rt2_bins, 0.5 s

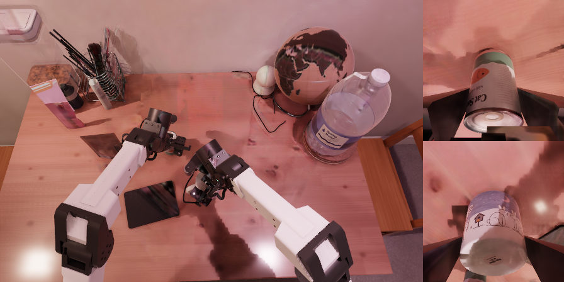R 394 6 61, 17 25 -95, -81 58 1, 74. L 535 129 56, 41 -13 -90, 30 95 0, 53. Camera 150 6 865, 43 -2 -90, -2 -100 1

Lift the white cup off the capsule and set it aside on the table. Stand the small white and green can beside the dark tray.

0 129 127 170 127 129 128 159 94 154 151 128 128 136 219
